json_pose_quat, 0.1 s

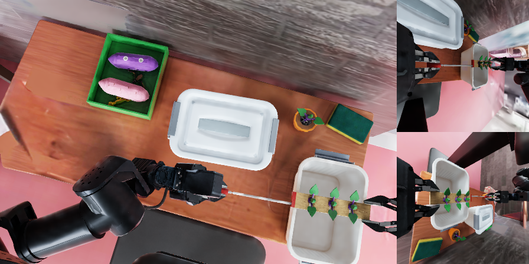R 283 -355 147, -7 75 -66, 100 9 0, 36. L 237 -10 144, 6 -70 -72, -100 -9 1, 14. Camera 203 27 1049, 17 5 -99, 27 -96 0
{"right": {"position": [0.283, -0.355, 0.147], "rotation": [0.305, -0.613, -0.674, -0.278], "gripper": 0.036}, "left": {"position": [0.237, -0.010, 0.144], "rotation": [0.256, 0.686, -0.623, 0.277], "gripper": 0.014}}

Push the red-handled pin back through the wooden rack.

{"right": {"rotation": [0.306, -0.613, -0.673, -0.278], "gripper": 0.000}, "left": {"position": [0.238, -0.012, 0.145], "rotation": [0.256, 0.685, -0.622, 0.279], "gripper": 0.000}}
